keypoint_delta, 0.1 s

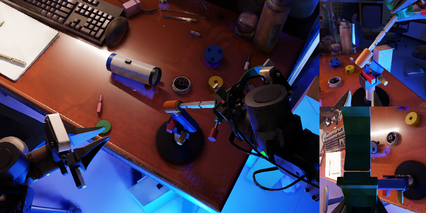R 106 593 330, -32 59 74, 61 73 -32, 28. L -139 650 290, 89 1 46, 46 -2 -89, 23. Camera 879, -3 88 48, 100 3 0

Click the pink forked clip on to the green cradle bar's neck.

R495505502519521491485480509 L500498501500497502493496509
